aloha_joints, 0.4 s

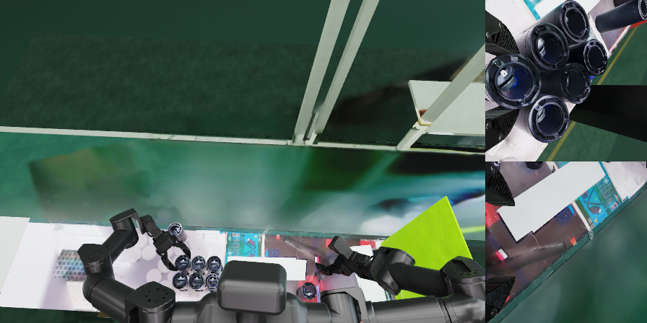R joints 8 -114 48 -133 -61 0 -1, 250 -317 213, 33 38 -86, 77 -64 0, 85. L joints -45 58 -83 -64 11 -53 -73, 234 277 125, -50 -49 -71, -70 71 1, 61. Camera -4 28 1489, 48 -1 -88, 1 -100 1
[-0.785, 1.008, -1.453, -1.111, 0.199, -0.917, -1.268, 0.58, 0.138, -1.985, 0.838, -2.317, -1.063, -0.006, -0.023, 0.81]

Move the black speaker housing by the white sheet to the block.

[-0.783, 1.005, -1.453, -1.104, 0.197, -0.922, -1.266, 0.51, 0.138, -1.985, 0.838, -2.317, -1.063, -0.006, -0.023, 0.81]
